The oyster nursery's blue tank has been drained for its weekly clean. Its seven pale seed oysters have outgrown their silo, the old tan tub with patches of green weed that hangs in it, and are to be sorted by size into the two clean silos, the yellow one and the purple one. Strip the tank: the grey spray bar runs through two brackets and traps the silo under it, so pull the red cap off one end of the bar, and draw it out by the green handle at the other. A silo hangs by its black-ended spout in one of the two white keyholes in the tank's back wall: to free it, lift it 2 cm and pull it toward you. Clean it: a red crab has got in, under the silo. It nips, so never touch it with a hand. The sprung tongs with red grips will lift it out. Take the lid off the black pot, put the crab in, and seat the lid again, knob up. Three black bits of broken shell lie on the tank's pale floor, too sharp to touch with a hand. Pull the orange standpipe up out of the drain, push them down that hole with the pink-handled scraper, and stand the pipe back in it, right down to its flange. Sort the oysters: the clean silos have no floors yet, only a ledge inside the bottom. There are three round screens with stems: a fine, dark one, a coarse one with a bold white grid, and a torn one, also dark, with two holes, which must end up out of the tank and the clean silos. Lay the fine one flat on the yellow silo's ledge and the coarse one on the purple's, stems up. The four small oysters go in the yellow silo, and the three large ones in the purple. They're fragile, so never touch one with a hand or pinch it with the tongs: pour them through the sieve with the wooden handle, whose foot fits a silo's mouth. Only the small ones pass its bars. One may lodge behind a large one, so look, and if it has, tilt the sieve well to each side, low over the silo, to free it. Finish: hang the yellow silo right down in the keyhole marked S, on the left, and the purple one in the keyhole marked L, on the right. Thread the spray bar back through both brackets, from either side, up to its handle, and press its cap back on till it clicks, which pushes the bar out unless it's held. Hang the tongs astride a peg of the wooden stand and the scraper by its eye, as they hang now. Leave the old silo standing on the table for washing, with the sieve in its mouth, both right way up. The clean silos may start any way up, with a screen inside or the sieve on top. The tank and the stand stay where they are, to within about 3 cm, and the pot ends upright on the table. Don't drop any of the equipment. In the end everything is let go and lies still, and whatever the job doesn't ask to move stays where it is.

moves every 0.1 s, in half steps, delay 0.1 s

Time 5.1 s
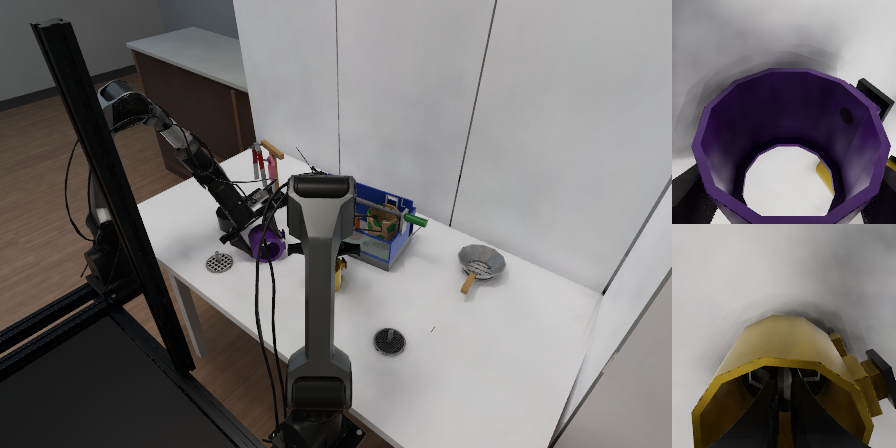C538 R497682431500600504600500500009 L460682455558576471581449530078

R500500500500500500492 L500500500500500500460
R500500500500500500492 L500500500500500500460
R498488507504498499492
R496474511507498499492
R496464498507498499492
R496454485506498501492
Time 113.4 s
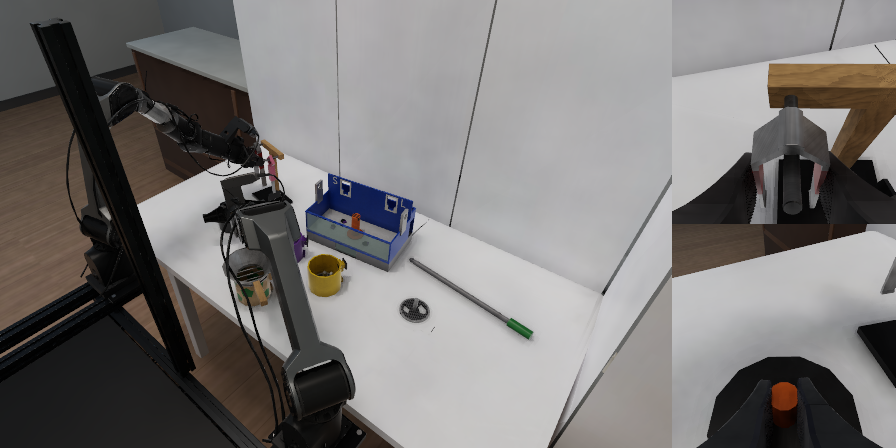C538 R430676491463541584592500540016 L448660529565559549560500420038

R500502500500502500529 L502500499502500499517
R500502500500500500523 L500500500500500500510
R500502500500500500505
L499504498
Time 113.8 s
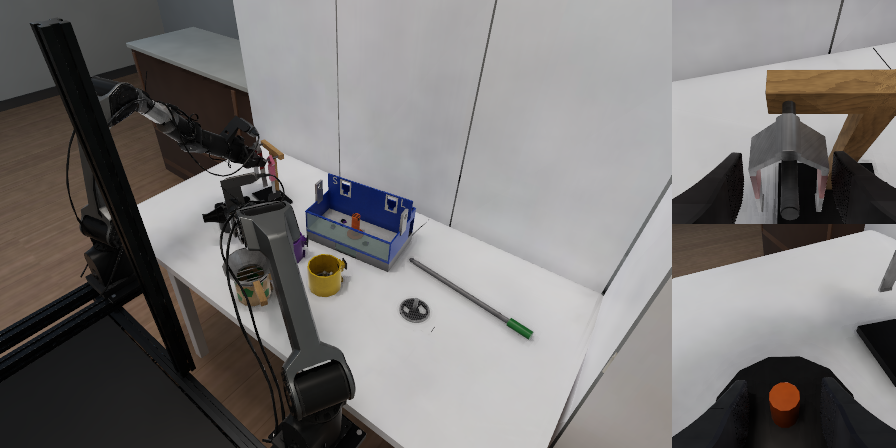C538 R430676491464541584592500540043 L448659529565558549560500420053

L499504498
hold
R516482476
R533464452497502500500
R569444445486508499500
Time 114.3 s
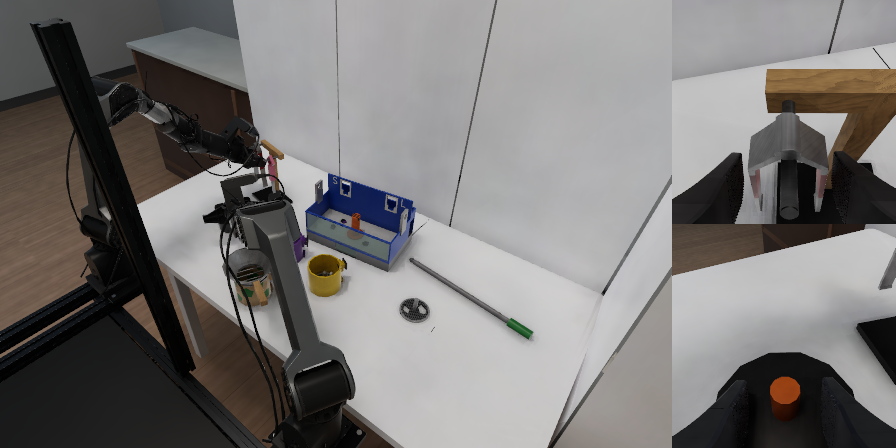C538 R431675489464542583592500540043 L448659529565558549560500420053

R595426452477514501500
R624426462467524501500 L477486485
R646440463460530499500 L457470473
R662466457453534497500 L452456433513492510500
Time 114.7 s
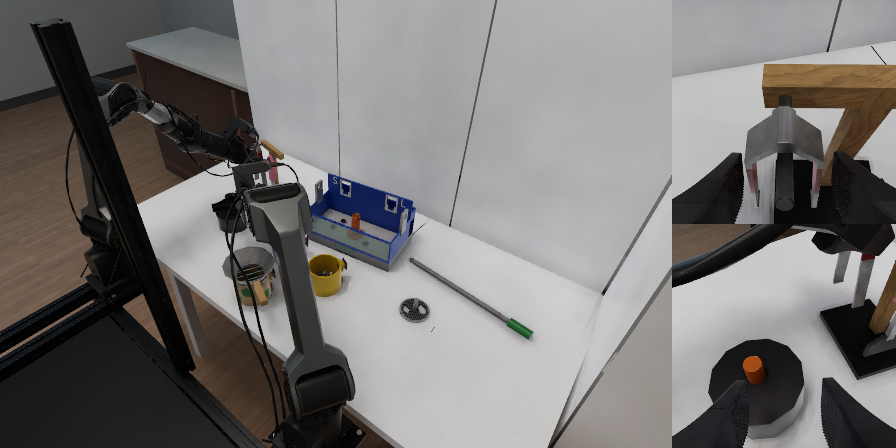C538 R444662482470551580594504533043 L447659527565559548560499420053

R672486451449540498500 L460450417526486515500
R624502462463530499500 L473466426524486516500
R627510460463532497500 L488478422505490522500
R641514457461536496500 L499484408488494526500
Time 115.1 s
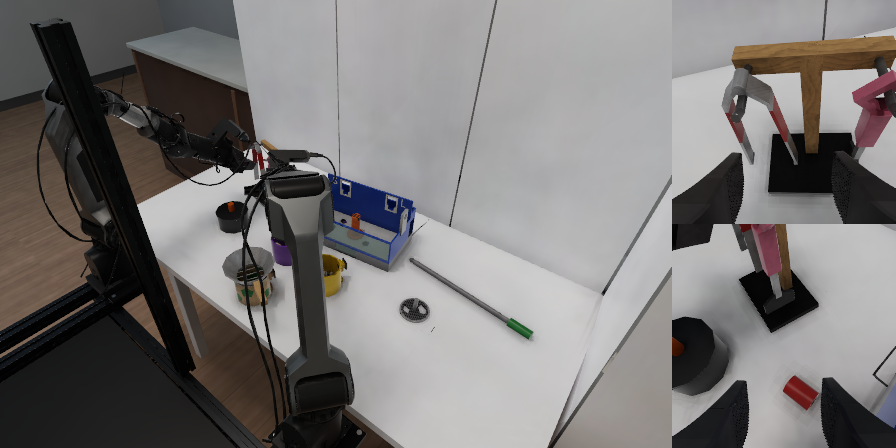C538 R468657477485568572599509512043 L442653514558558557563511423053

R664514447455546496500 L518488425478498523500
R687508450453554497500 L528492456475496520500
R630500465469540497500 L526494484478500511500
R618498467473538496500 L532492497477504503500
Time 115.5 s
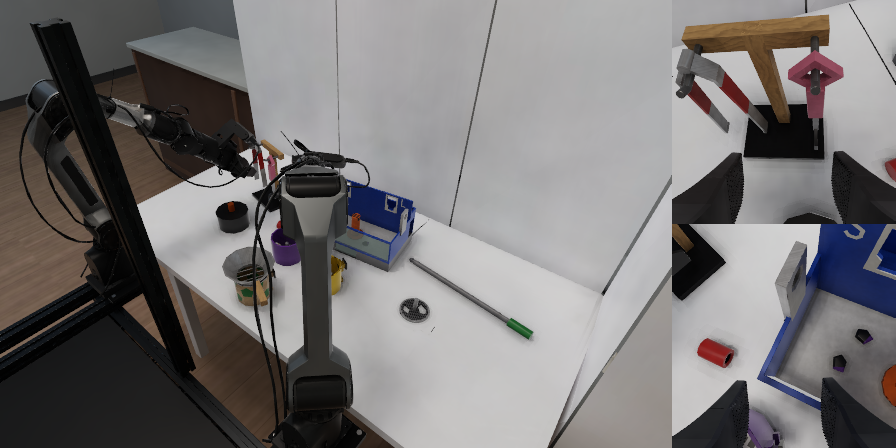C538 R493660469502583555599507487043 L445651504549570552563512424053

R620500466473540496500 L534500506477506501500
R611500468475538498500 L537500513480506498500
R601506468477536498500 L535498518483506496500
R560510479485522497500 L523498512489504496500
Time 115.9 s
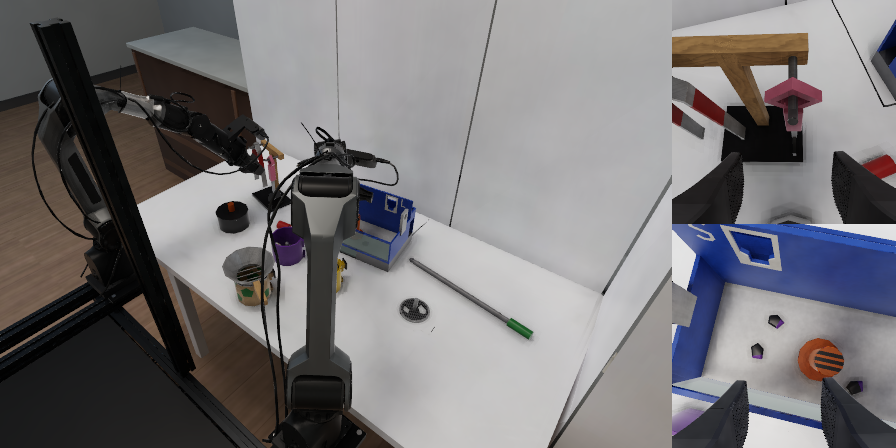C538 R510658465513589543594503467043 L451651504550576541560503420053

R530512486490510498500 L511496507493502498500
R512510493494504499500 L502496506
R509508495 L499496506
R506508495 L499496506
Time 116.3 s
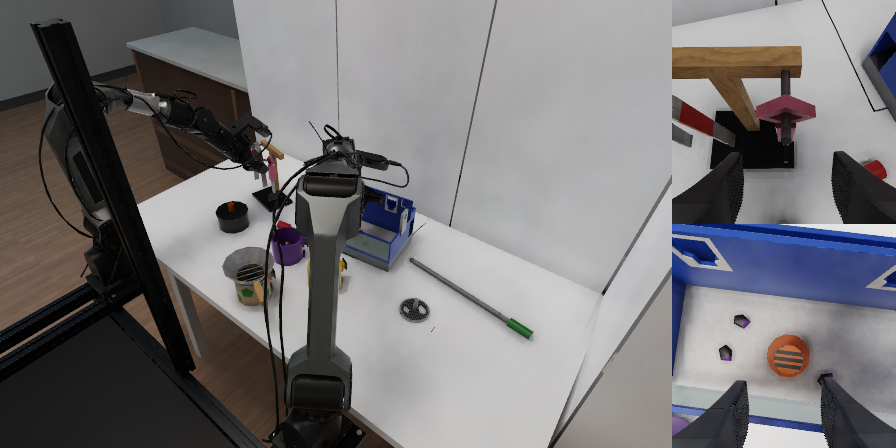C538 R514658463516591539592501460043 L453651504552577538559500420053

R505506496 L501496504
R505506496 L501498504
R505504496
R504502499
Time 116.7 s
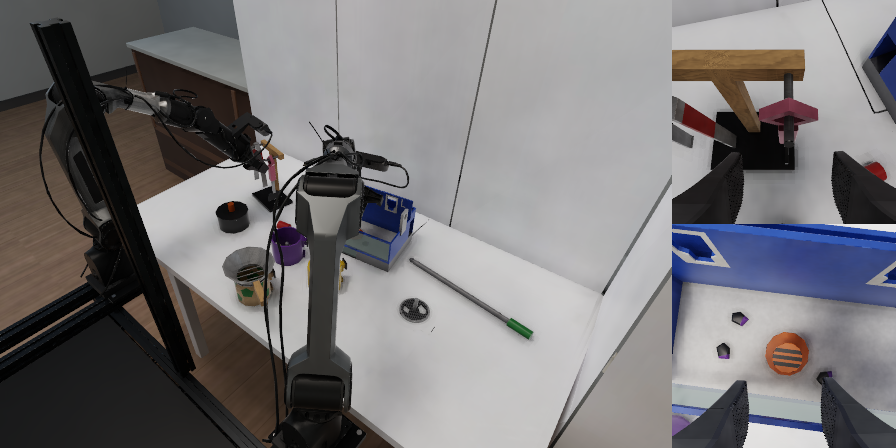C538 R515659463516591537592500460043 L453651505552577538560499420053

hold
hold
hold
hold
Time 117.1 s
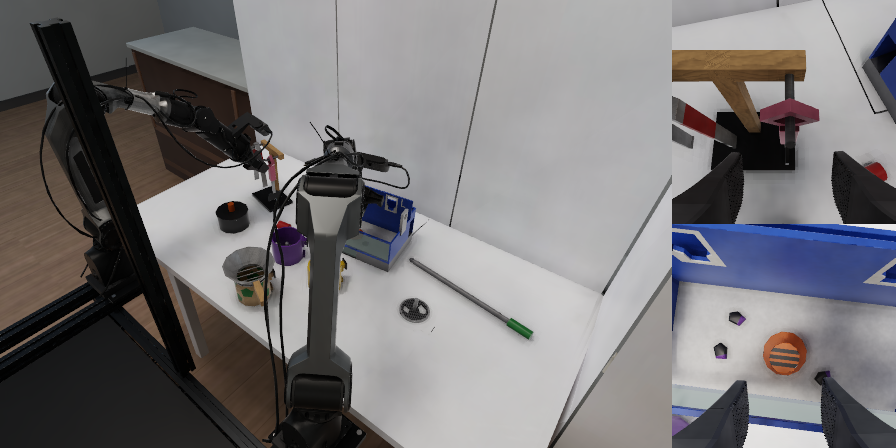C538 R515659463516591537592500460043 L453651505552577538560499420053

hold
R504518507 L512514505500500500479
R506536516 L524530514500500500479
R508550522 L532542520502500499488
R510556528 L539542525
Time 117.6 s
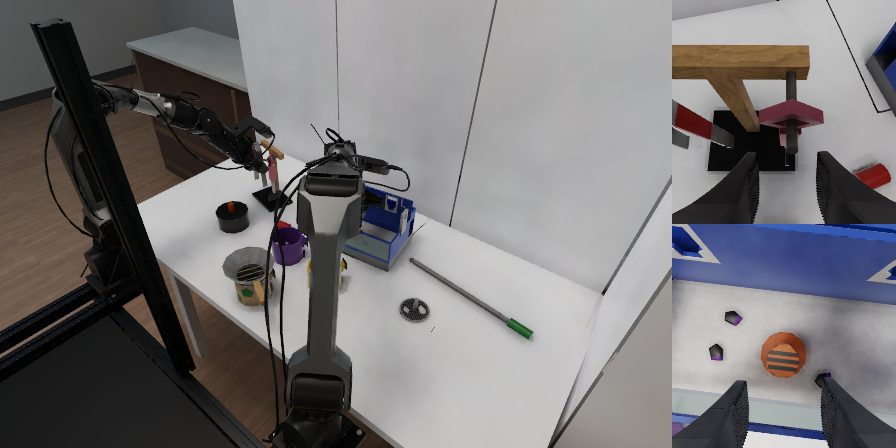C538 R516664464516592535592499460043 L455656507551578536560498420034

R509546529 L538534523
R509536526 L532526520
R505518519 L521512513
R501504514 L512502508
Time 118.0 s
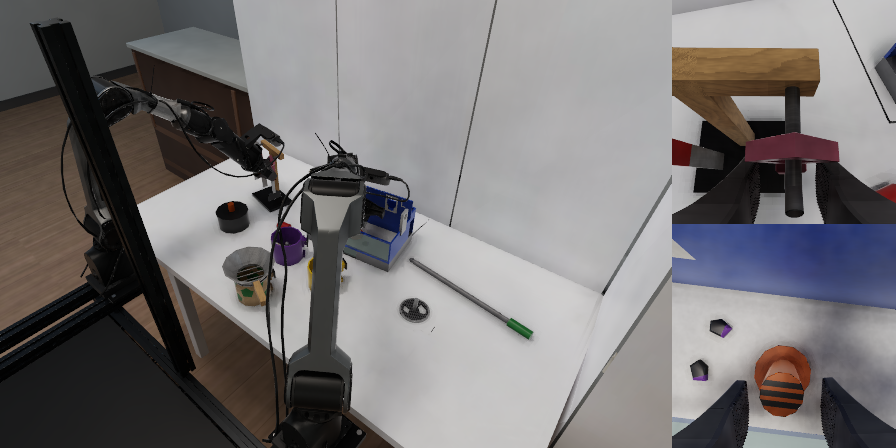C538 R517671466516592535592499460043 L459661509551578536560498420034

R500496510 L508496504
R500494510 L508494504
R499496508 L505494503
R499496508 L505494503
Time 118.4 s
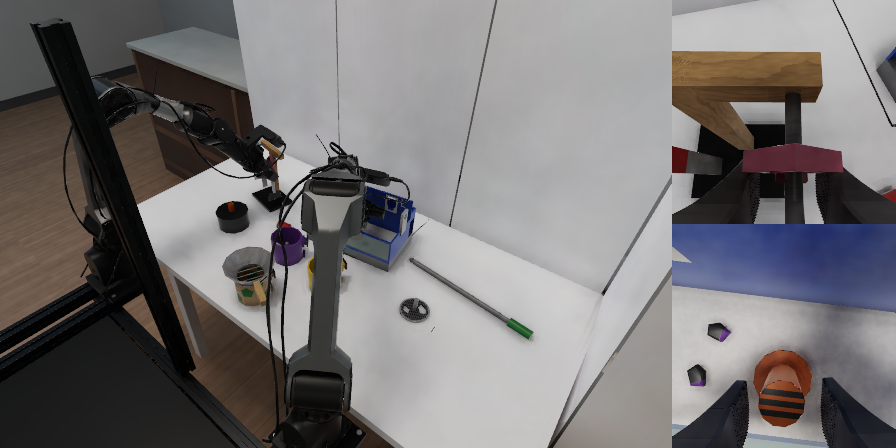C538 R517672467516592535592499460043 L459662510551578537560498420034

R499496506 L504496502
R500498503 L503496500
hold
hold
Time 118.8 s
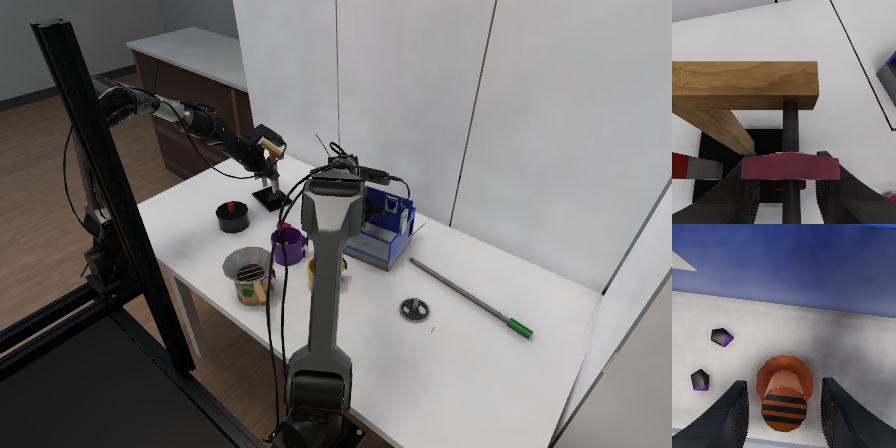C538 R517672468516592537592500460043 L460661510552577538560499420034

hold
hold
R500500500500500500460 L500500500501500502467
R500500500500500500460 L500500500501500502467
R500500500500500500470 L500500500500500500481
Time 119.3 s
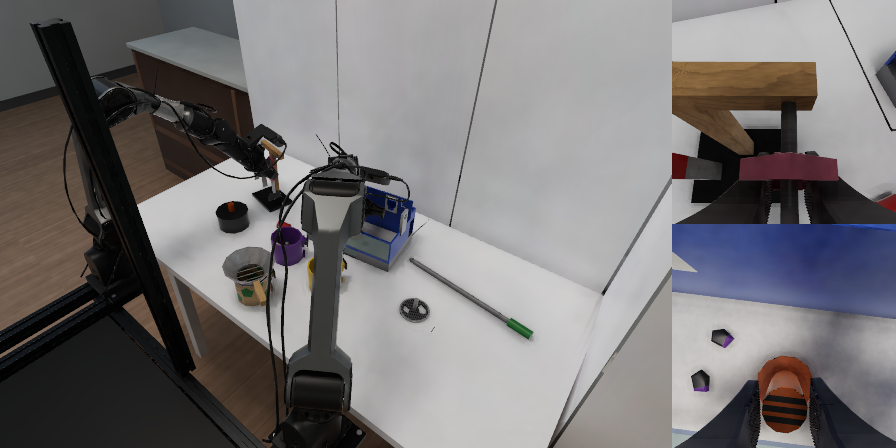C538 R517672468516591537592500460026 L460661510552577538560499420017

R500500500500500500479 L500500500500500500488
R500500500500498500479 L500500500500500500488
R500500500500498500479 L500500500500500500488
R497478500 L497492500
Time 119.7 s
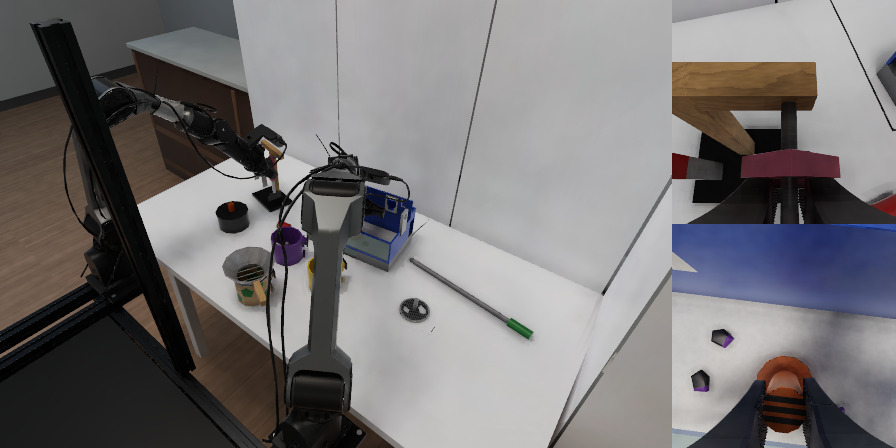C538 R517671468516591537592500460022 L460661510552577538560499420014

R494456499 L494482499
R496420498 L488482495
R496388495 L481484490
R512378480 L476488484
R529382463500498503490 L469496479
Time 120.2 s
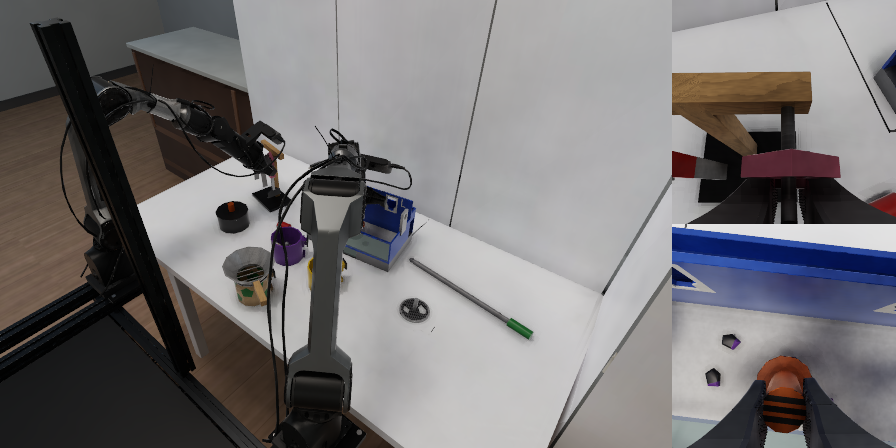C538 R518661468517591537591500460022 L459658510552576539559500420014

R555400426502496506490 L463496471
R576414398502496509490 L459494463
R580424374505494509490 L489474446
R572434365506492508490 L519458432496502498490
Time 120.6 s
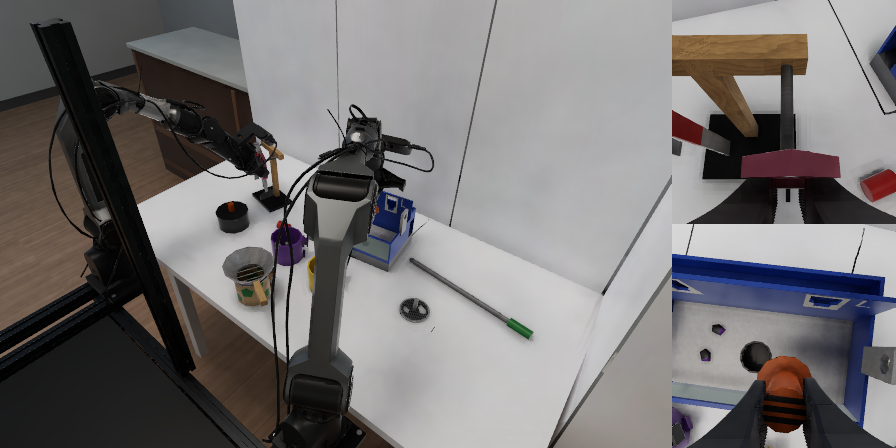C538 R529642455513591540592504460022 L454656505552576539560500420014

R555440356509492505490 L551440411494504499490
R544442355515492503490 L565428400496506501490
R528450352520494499490 L578420399
R517454348523494497490 L582422401498502501490
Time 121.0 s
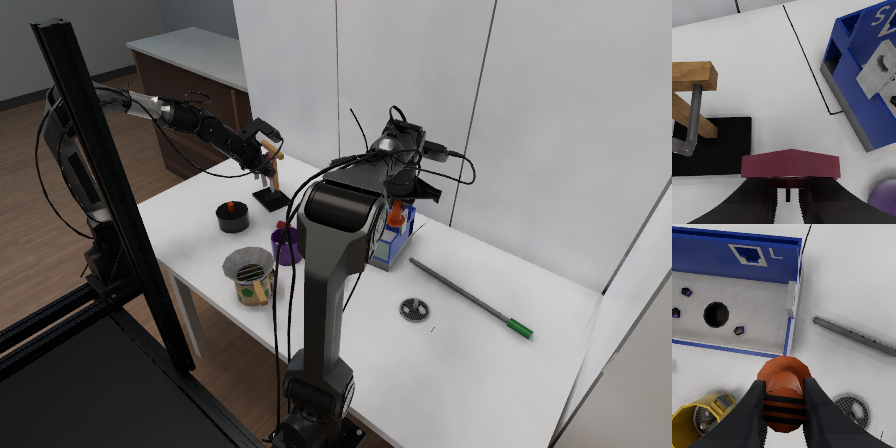C538 R538634433510589544592508462022 L464647491554576535556499417014

R499466345526496491490 L593436408
R488476344530498486490 L600448414500500503490
R474494353532502479490 L614476424500500503490
R463508362531506472490 L622492431498500504490
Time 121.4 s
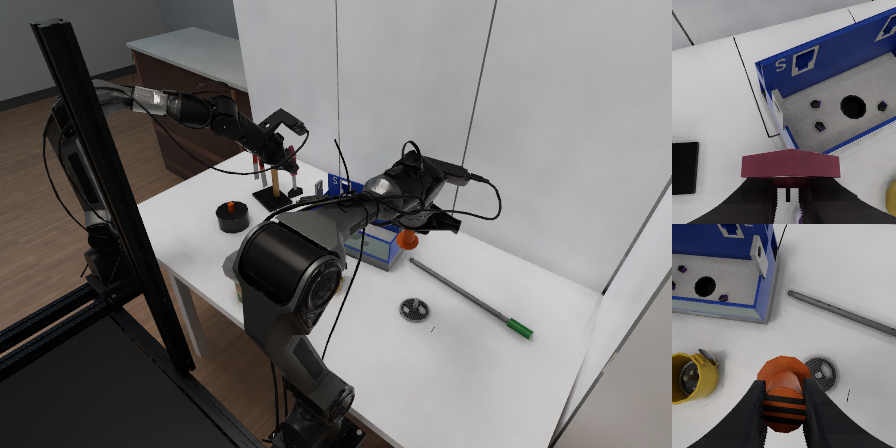C538 R539628403516580558592509463022 L484635474556575534553498415014

R464516397527506473490 L629510443498500504490
R470520426521506475490 L631520449501500504490
R482512466513502484490 L634524454501500504490
R491504489508500491490 L634526454503500503490
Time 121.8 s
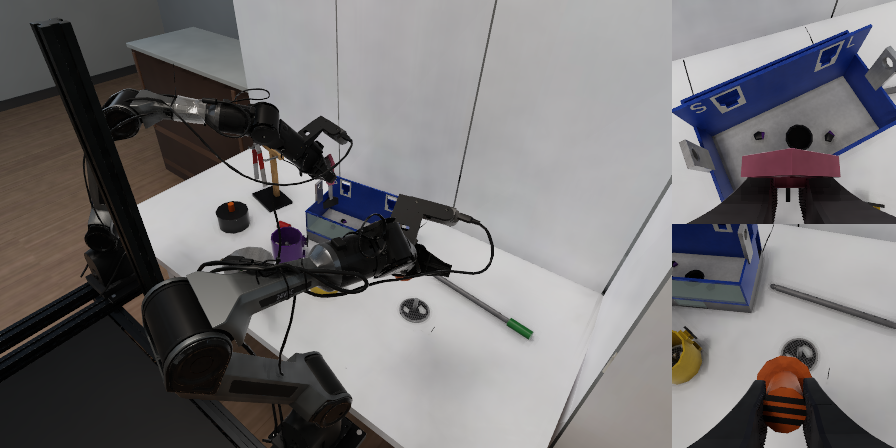C538 R534631389528570566592501460022 L505636465557576532552498414014

R497498500 L625532459503500503490
L612540462500500503490
L570564478
R495500504 L532586489
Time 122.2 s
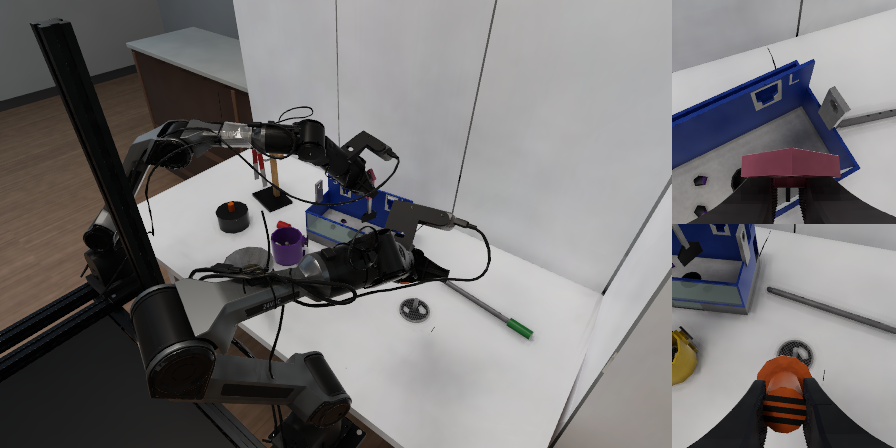C538 R534631388530568567592500460022 L528643457558575532551498414014

R497500503 L507586499
L504572507
L502544509
L502518509
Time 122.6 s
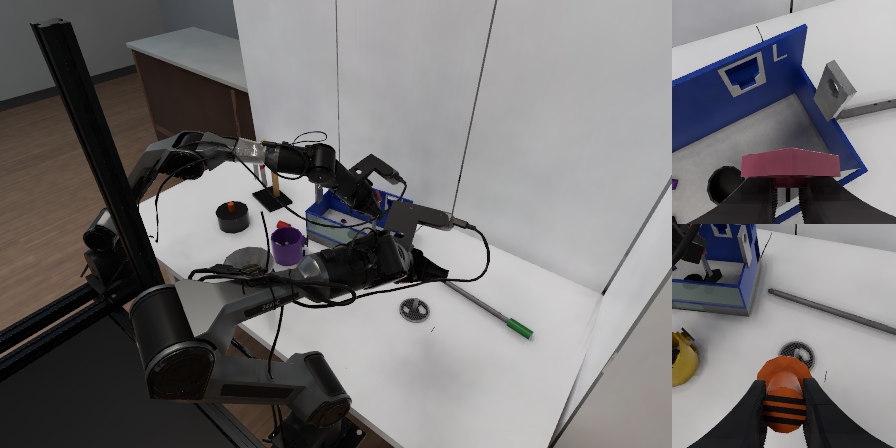C538 R534631388530567568592500460022 L529656456556577531550499414014

L500504510
L498500510
L498500510
L498502510
